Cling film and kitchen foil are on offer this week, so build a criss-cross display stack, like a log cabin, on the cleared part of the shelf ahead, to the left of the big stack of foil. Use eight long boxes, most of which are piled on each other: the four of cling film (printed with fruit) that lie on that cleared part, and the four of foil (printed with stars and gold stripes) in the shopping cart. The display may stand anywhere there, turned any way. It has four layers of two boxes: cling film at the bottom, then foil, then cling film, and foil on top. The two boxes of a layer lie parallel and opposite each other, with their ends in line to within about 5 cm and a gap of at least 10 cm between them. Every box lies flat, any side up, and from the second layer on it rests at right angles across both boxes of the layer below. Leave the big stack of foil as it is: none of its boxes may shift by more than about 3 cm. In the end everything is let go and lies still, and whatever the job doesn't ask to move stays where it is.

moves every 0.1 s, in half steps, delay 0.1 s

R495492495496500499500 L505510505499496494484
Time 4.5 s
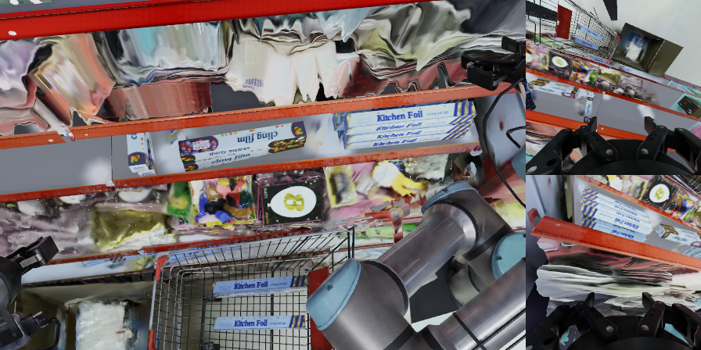C569 R605706394464555575410499457087 L405701294480586547410503456088

R489484490492500501500 L513518510495492489484
R486480488490500501500 L516524512494490485484
R486478486488500500500 L520532515492488483490
R486480486490500501500 L522534517493488481490
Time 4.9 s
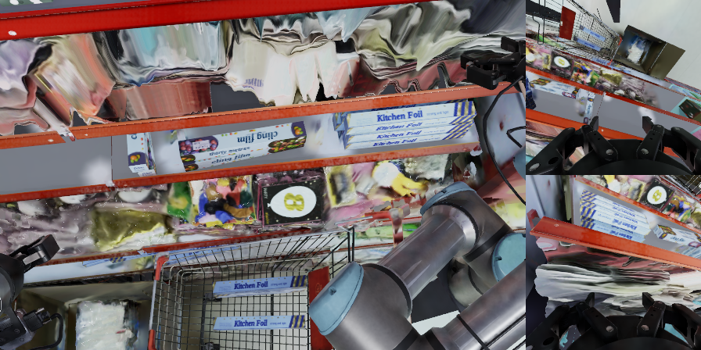C569 R604705393463557574410498457087 L406702295482587545412506453077

R488480486490500501500 L523534520493486479500
R490482488490500499500 L525536520493486479500
R490482488492500499500 L524536518493486479500
R492484489492500499500 L524536518493484479500
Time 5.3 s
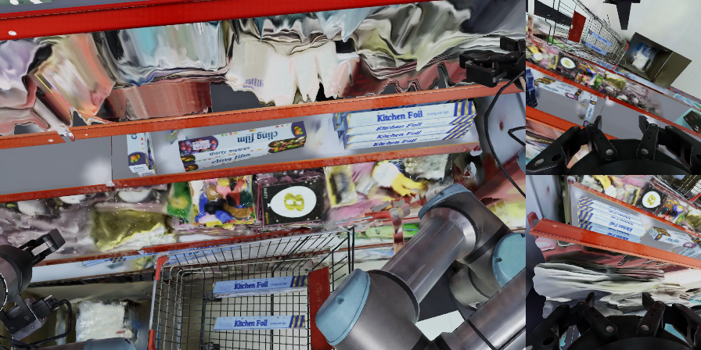C569 R602703392463560571410496457087 L409707297487590542415511449072

R492482489492500499500 L524538518493484479500
R492482489492500499500 L525538520493484479500
R492482489492500501500 L525540520491484478500
R492484489492500501500 L525538520491484478500
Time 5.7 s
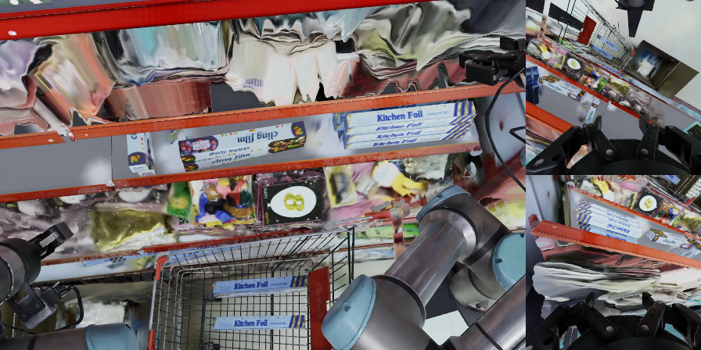C569 R601701390464562569410495457087 L412711299492592539420517443072

R492484489492500499500 L525538520491484477500
R492484487492502499500 L526538518491484477500
R494482487490502499500 L526540518491486477500
R494482487490502499500 L525540520493486477500
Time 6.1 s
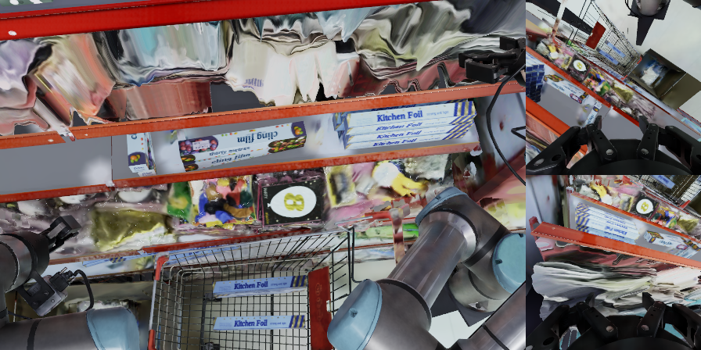C569 R600699389464565567410494457087 L415715302499594535426522437072

R494482489492502499500 L525538520493486479500
R494482489492500499500 L525538520493484479500
R494482489492500499500 L525538520493484479500
R494482489492500499500 L525538520491484478500
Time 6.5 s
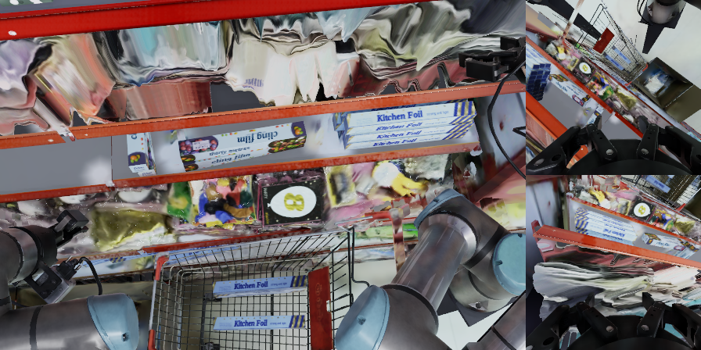C569 R599697387464567565410493458087 L418720304505594532432527432072

R494482487492500499500 L525538520491484477500
R494482487492502499500 L523538520491484477500
R494482487492502499500 L523538520493484477500
R495482489492502499500 L525538520493484477500
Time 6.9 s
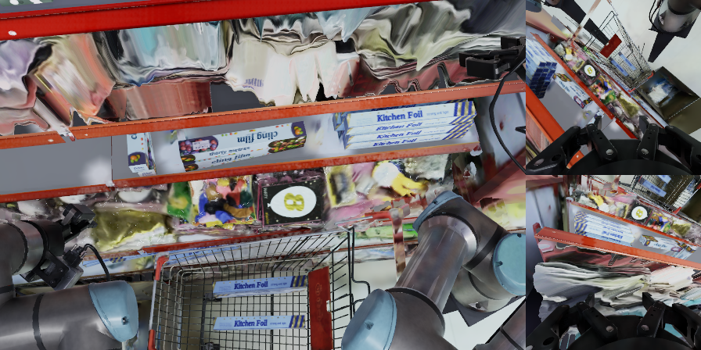C569 R599695386465570563409492458087 L421724306512595530439531427072

R495482489492502497500 L525538520493484479500
R495482489492502497500 L525538520491484478500
R495482489492502497500 L525538520491486478500
R495482489494502497500 L525538520491486478500
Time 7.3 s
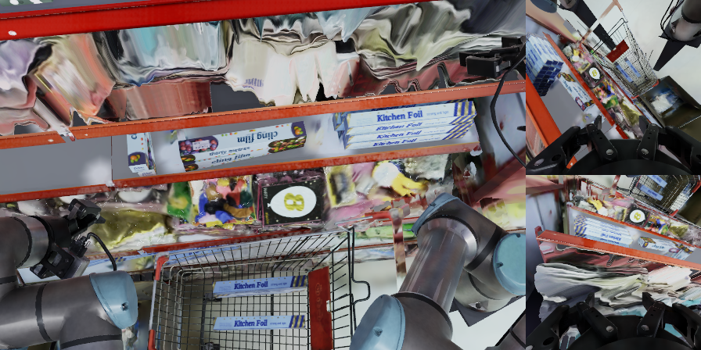C569 R598693385466572560409491459087 L424729309519594528447534422072

R495482489494502497500 L525538520493486477500
R496482487494502499500 L525538520493484477500
R496482487494502499500 L525538520493484477500
R496482487492502499500 L525538520493484477500
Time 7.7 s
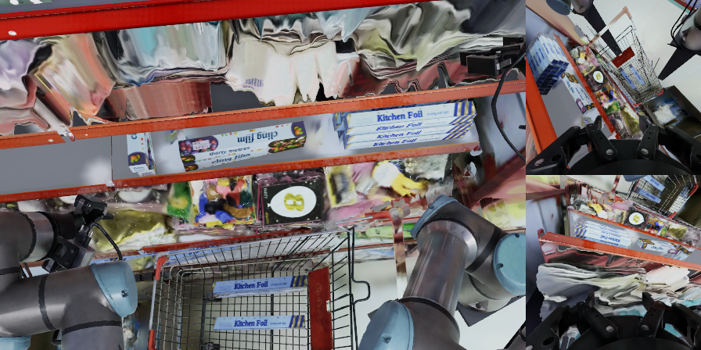C569 R597691383467574559409491460087 L427733311526593526455536418072

R498482488492502497500 L525538520491484478500
R497482490492502497500 L525538522491484478500
R497480490494502497500 L525538522491484478500
R497480490494502497500 L525538522491484477500
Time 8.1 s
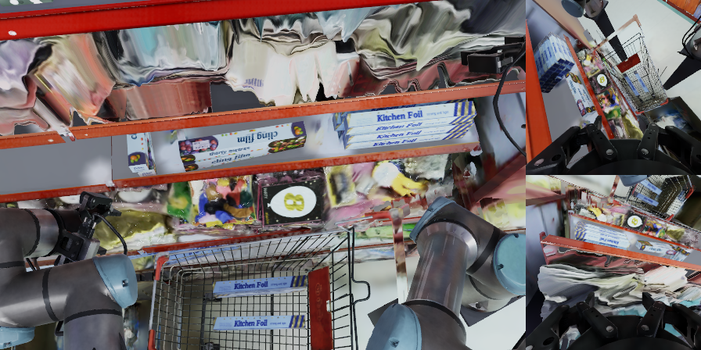C569 R597689382468576557408491461087 L431738314533591525464537414072

R497480490494502497500 L523538520493484477500
R497480490494502497500 L523538520493484477500
R497482490494502497500 L523538520493484477500
R497482490494502497500 L525538520493486479500
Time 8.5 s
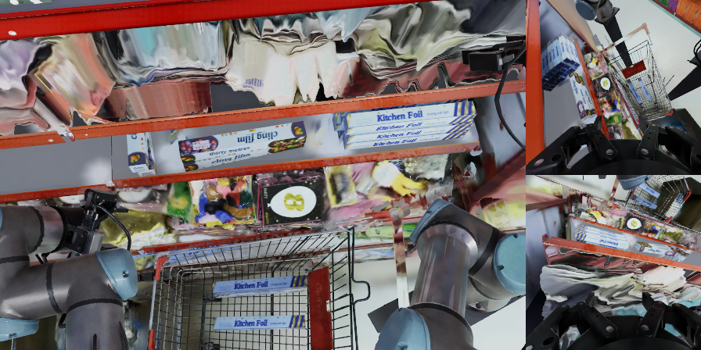C569 R597687381469578555408491462087 L434742316540588524473537411072

R497482490494502497500 L525538520491486478500
R497482490494502497500 L525538520491486478500
R498480488494502497500 L525536520491484478500
R500480488494502497500 L525536520491484477500
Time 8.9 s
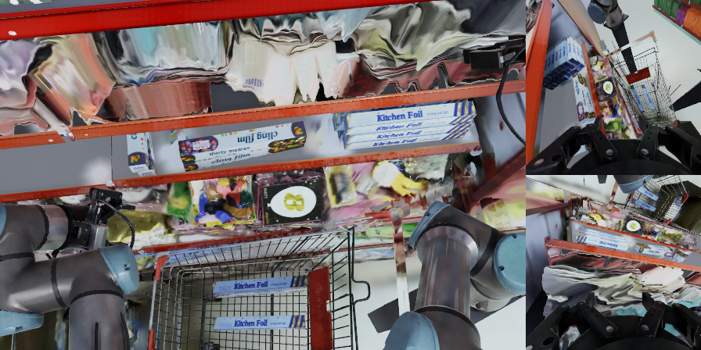C569 R596685379471579554407491463087 L437747319546585524482536408072

R499480490494502497500 L525538520493484477500
R499480490494502497500 L525538522493484477500
R499480490494502497500 L523538520493484479500
R499480490494502497500 L523538520491484478500
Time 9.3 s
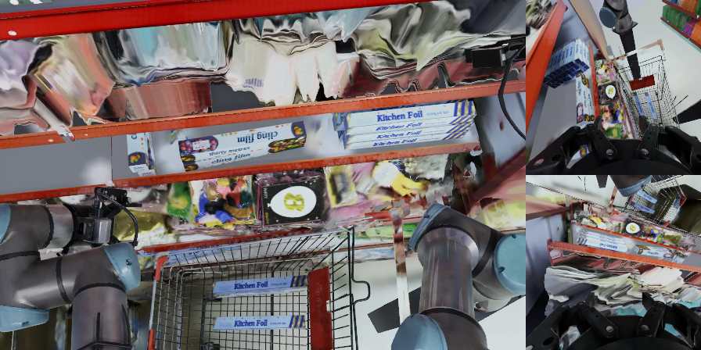C569 R596682378472581552407491464087 L440751321553581525491534406072

R499480490494502497500 L523536520491484478500
R499480490494504497500 L525538520491486477500
R499480490497504495500 L525538522491486477500
R499480490497504495500 L525536522493486477500
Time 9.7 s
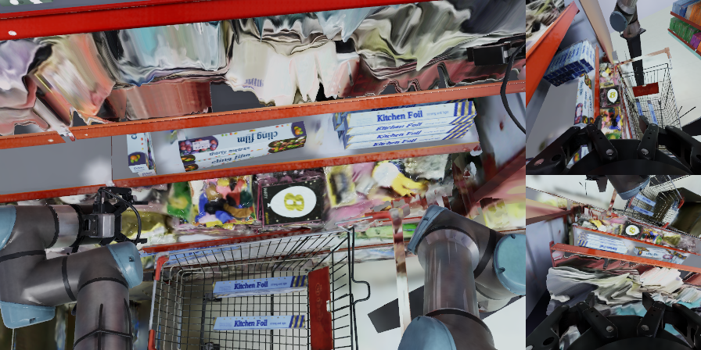C569 R596680377474582550407491465087 L443756323558577526500531405072

R499480490497502495500 L525536522493484477500
R499480492497502495500 L523536520493484479500
R501480492 L523538520491484478500
R501480490496504497500 L523538520491484478500
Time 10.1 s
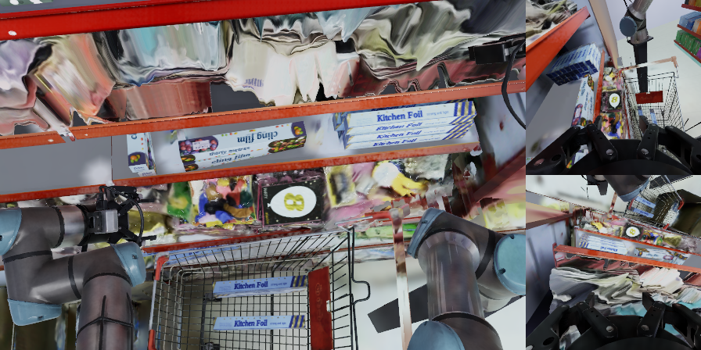C569 R596678375476583549406493466087 L446760326564572527509528404072

R501480490496504497500 L525538520491484478500
R501484492 L525538520491484477500
R501488496 L525536520493486477500
R500494498 L525536520493486477500
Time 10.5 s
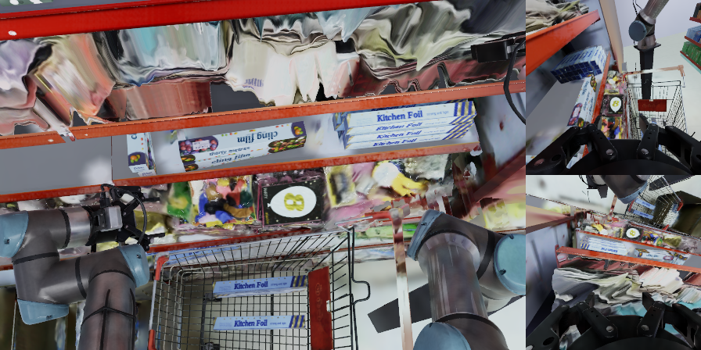C569 R596676374477584549406493468087 L449765329568567529518523404072

R500496500 L525536520493486477500
L525536520493486479500
L525536522491486478500
L525536524491486478500
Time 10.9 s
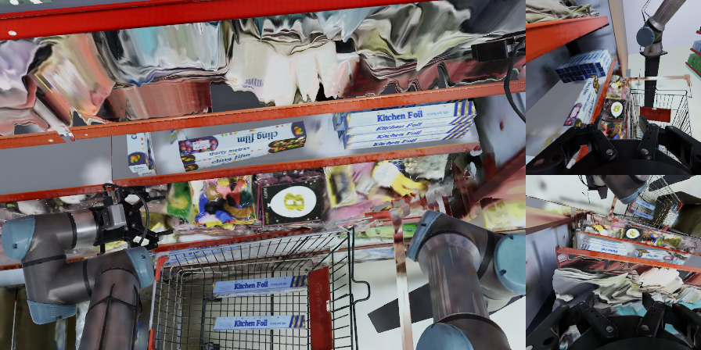C569 R596675374478585548405493468087 L452769331573561532526519405072

L525536526493488479500
L524534528493488479500
L524534528493488479500
L523532525493488481500
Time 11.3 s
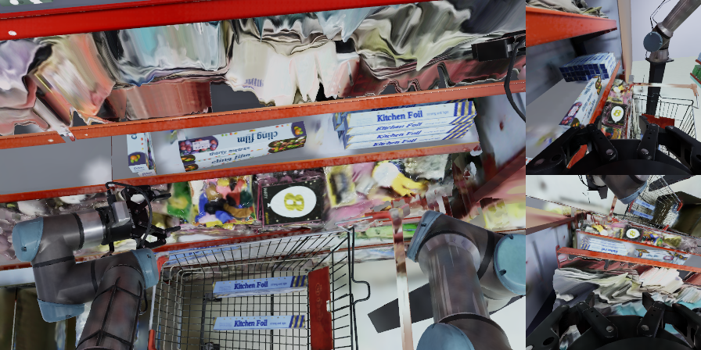C569 R596675374478585548405493468087 L455773334576556534532513406072

L520530529494492483500
L519526533494494485500
L517524537496496487500
L516522541496498487500
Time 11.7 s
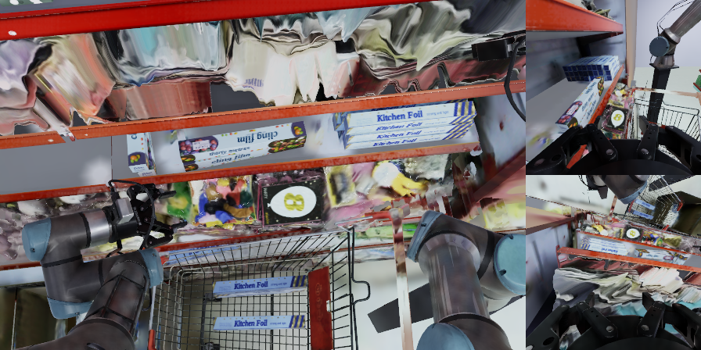C569 R596675374478585548405493468087 L457777338578551536537508407072

L516520543496498487500
L516520543496498487500
L516520543496498487500
L513518534497498490500
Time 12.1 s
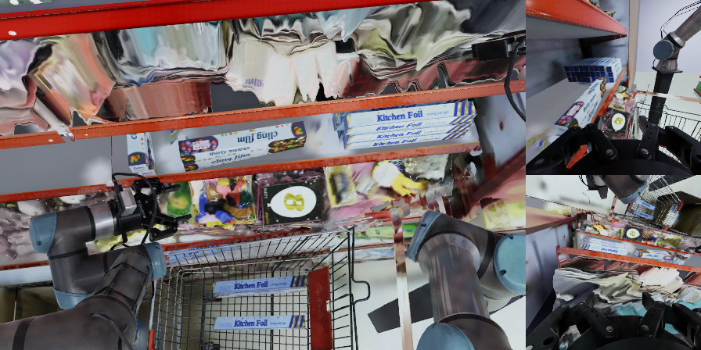C569 R596675374478585548405493468087 L459779342581547535538505408072

L511516536497500492500
L511512538499502494500
L510512542499504494500
L510510546499504494500
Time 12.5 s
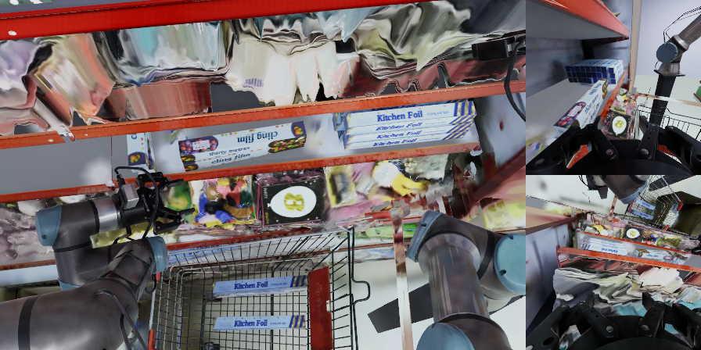C569 R596675374478585548405493468087 L460781347582545535538502408072

L510512546499504494500
L509512548499504494500
L508510544499504494500
L508508544499506496500
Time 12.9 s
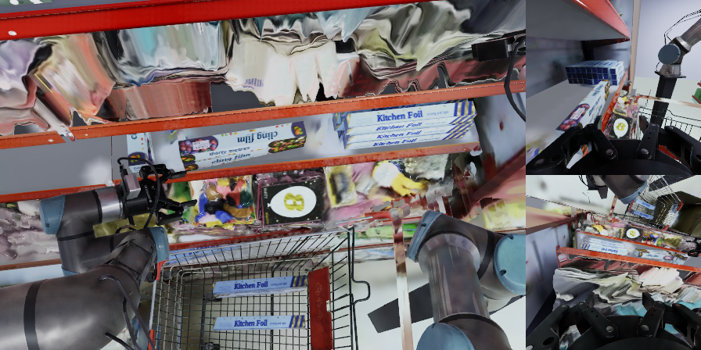C569 R596675374478585548405493468087 L462782352584543534537501407072

L506508543499506496500
L506506545500508498500
L505506547500508498500
L507506550500508498500
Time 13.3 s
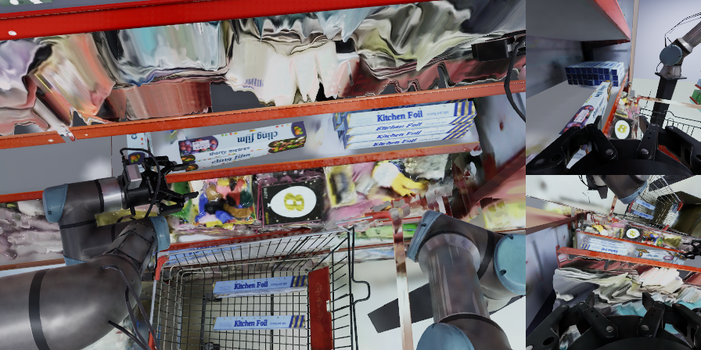C569 R596675374478585548405493468087 L462783358586541531534500406072

L507506550500508498500
L506506545500506498500
L506506545500508498500
L506506545500508498500
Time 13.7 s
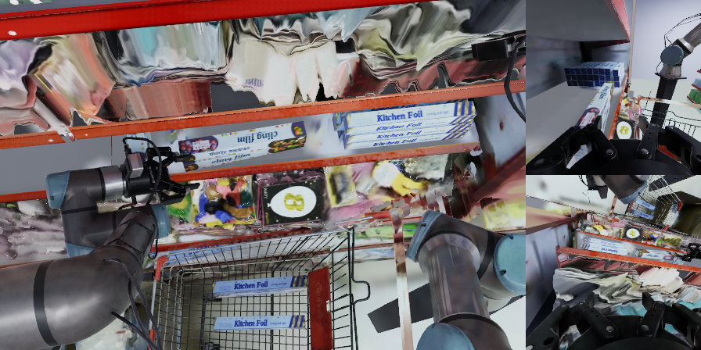C569 R596675374478585548405493468087 L463784363587541529531500405072

L505506547500508498500
L505506547500508498500
L505506547500508498500
L506504545500508498500
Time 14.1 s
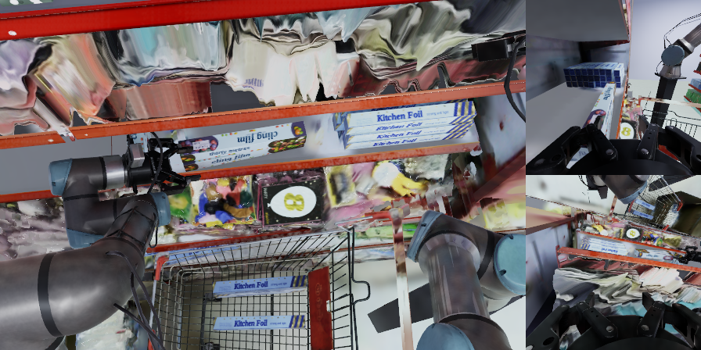C569 R596675374478585548405493468087 L464785369588540526528500404072

L506504543500508498500
L503504533500506498500
L504504531
L504504529500504498500
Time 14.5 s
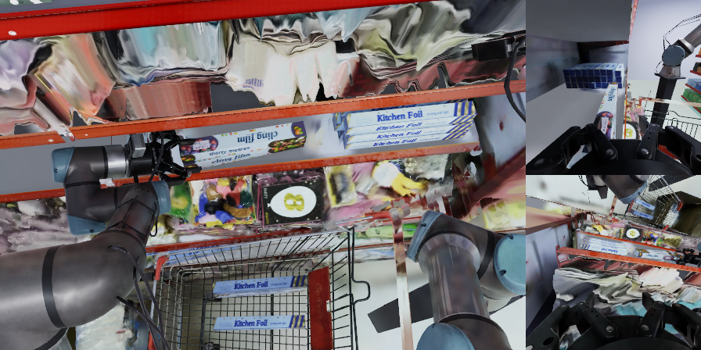C569 R596675374478585548405493468087 L464785374589539523525500403072

L504504529
L504504527500504498500
L502504527
L503502523500506498500
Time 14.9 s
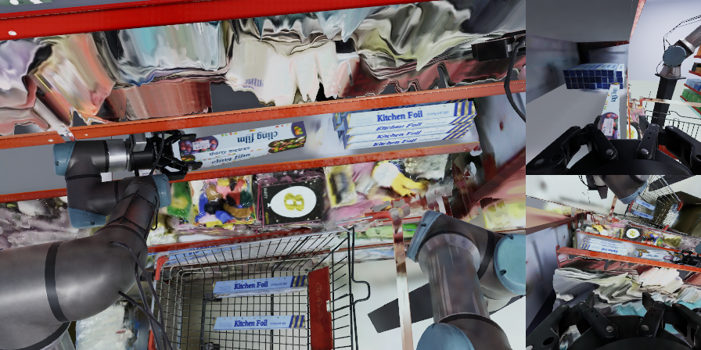C569 R596675374478585548405493468087 L465785377590539522524500403072

L503502523
L503502519
L501502518
L502502516
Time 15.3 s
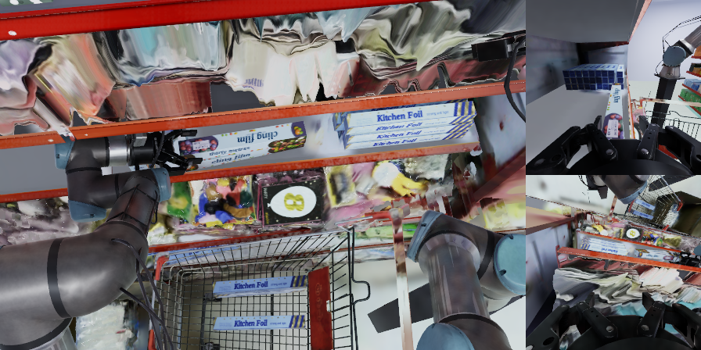C569 R596675374478585548405493468087 L465785380590538520522500402072

L502502514500502500500
L502502512
L502502512
L501504510500502500500
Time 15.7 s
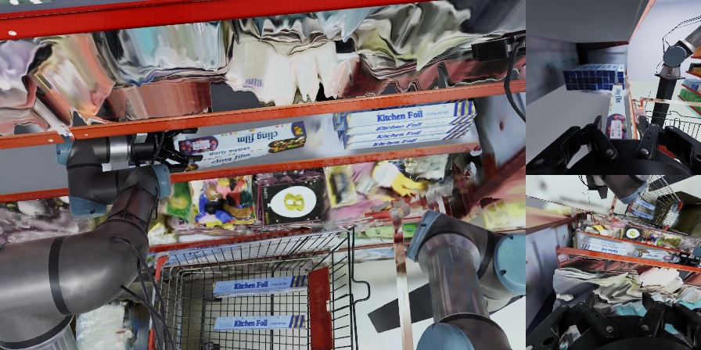C569 R596675374478585548405493468087 L465786381590538520522500402072

L501504510
L501504510
L501502508500502498500
L501502508
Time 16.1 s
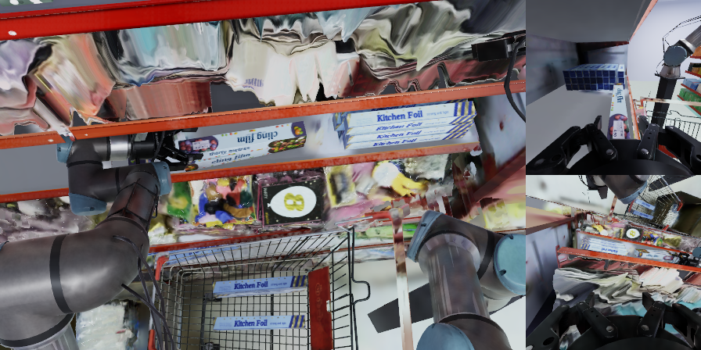C569 R596675374478585548405493468087 L465786383590538519521500402072

L501502508
L501502508
L501502510500502500500
L501502510
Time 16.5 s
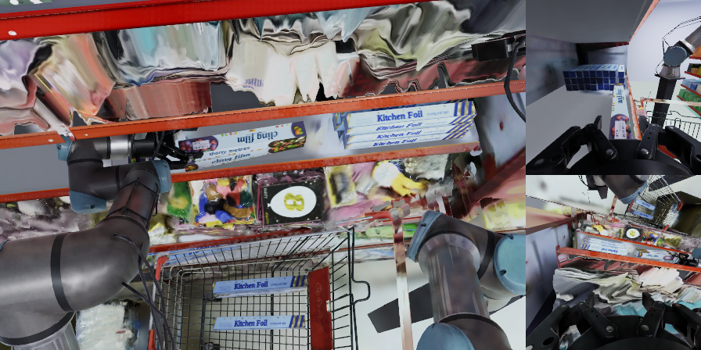C569 R596675374478585548405493468087 L465786383591537519520500402072

L503502510
L501502506
L501502504
hold
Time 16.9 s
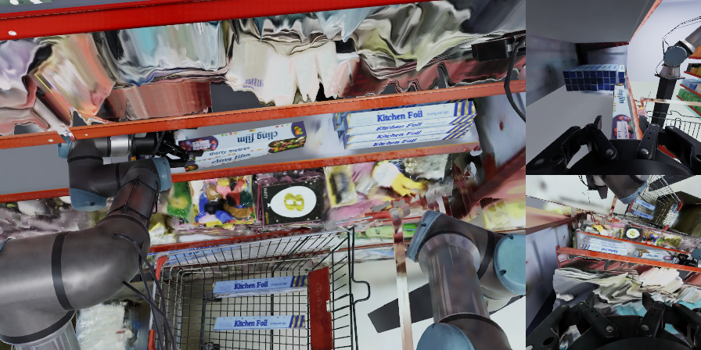C569 R596675374478585548405493468087 L465786384591537518520500402072

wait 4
L506510499499502506500
L511518495498502512500
L515522494498502516500
L515524494497502518500
L513522494497502518500
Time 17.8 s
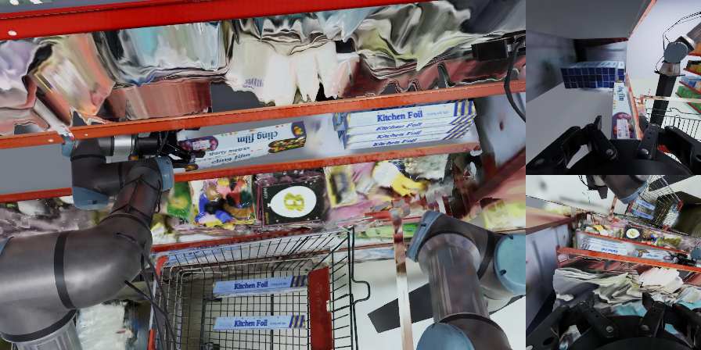C569 R596675374478585548405493468087 L467788384590541517519500402072

L508520497498502516500
L505518497498500516500
L502518498498500514500
L500516498498500514500
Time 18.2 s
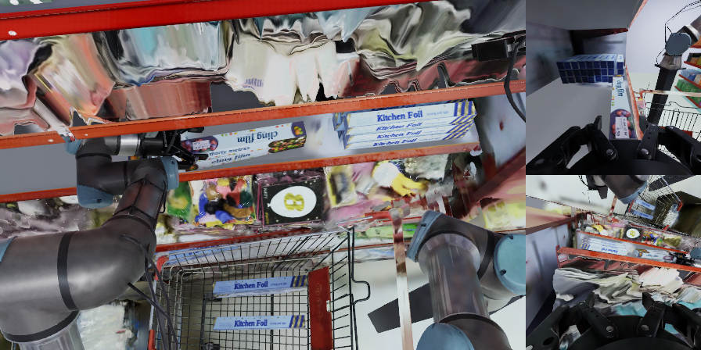C569 R596675374478585548405493468087 L468791384586548516518500402072

L500516500498500514500
L500516500498500514500
L500512500499500510500
L500510498499500510500
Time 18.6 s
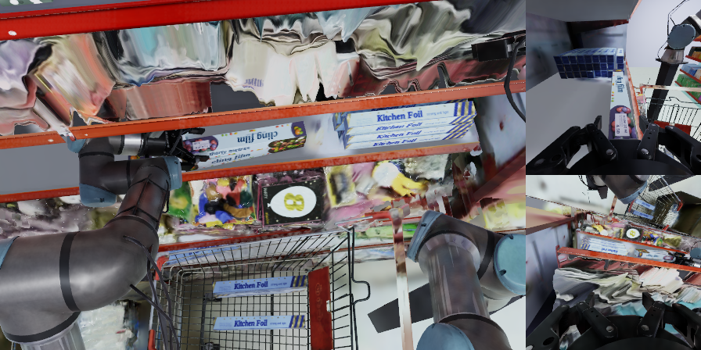C569 R596675374478585548405493468087 L468794384584553515518500402072

L500510498499500510500
L500508498499502508500
L500504498499500506460
L500500500499500504460
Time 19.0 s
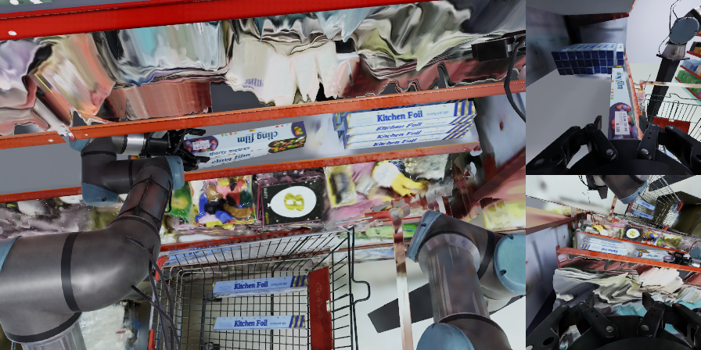C569 R596675374478585548405493468087 L468796384581556515518500402072

L500496500500500502460
L500494500
L500494500500500500460
L500494500500500500460
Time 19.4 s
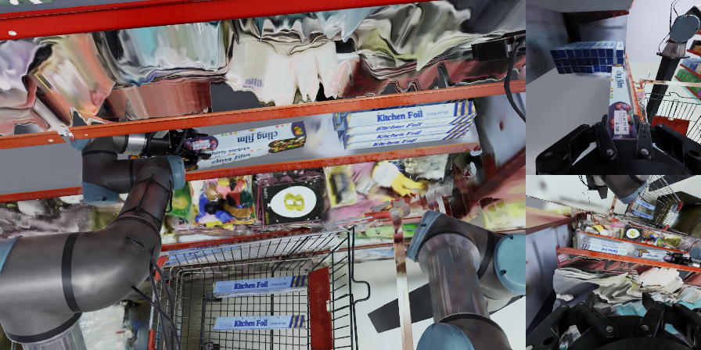C569 R596675374478585548405493468087 L468796384581557514518500402045

L500494500500500500461
L500494500500500500461
L500482500501500494462
L500470500502500488490
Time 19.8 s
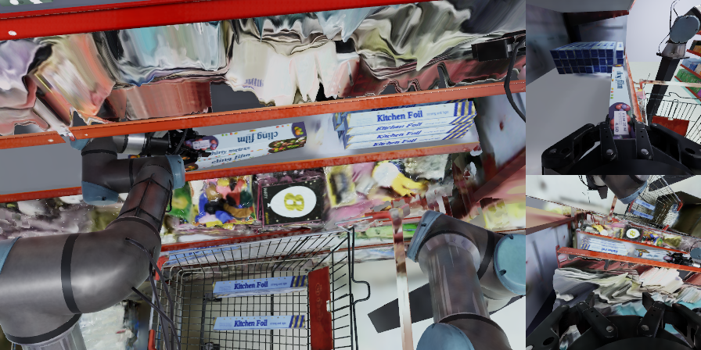C569 R596675374478585548405493468087 L468795384581557514518500402038

L500472500502500488490
L498478502501500490490
L498488502
L498494502
